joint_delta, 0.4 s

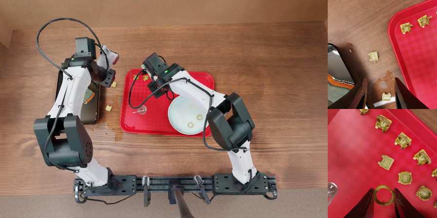R joints 40 125 97 -44 2 3, 386 55 81, 27 17 -95, 57 -82 1, 24. L joints 3 105 81 -48 8 28, 413 251 138, 33 -13 -94, -43 -90 -3, 34. Camera 15 30 928, 31 1 -95, -2 -100 -1

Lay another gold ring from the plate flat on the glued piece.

R491561552504483462489 L516587428650472425501
